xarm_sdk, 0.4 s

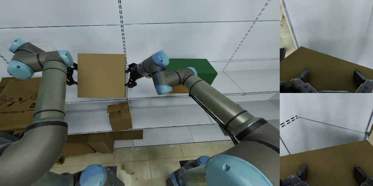R 485 125 661, 41 61 -68, -88 6 -48, 88. L 506 420 664, 25 -50 -83, 94 -7 32, 87. Camera -90 67 1123, 69 -4 -72, -7 -100 -1
right.set_servo_cartesian([484.7, 125.4, 661.2, -144.8, 33.9, -72.5])
right.set_gripper_position(850)
left.set_servo_cartesian([505.6, 420.2, 664.4, 158.6, 27.3, 75.7])
left.set_gripper_position(848)

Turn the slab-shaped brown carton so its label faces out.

right.set_servo_cartesian([479.6, 116.7, 644.8, -158.0, 37.5, -79.3])
left.set_servo_cartesian([497.4, 408.6, 647.2, 171.0, 29.0, 82.2])
left.set_gripper_position(844)
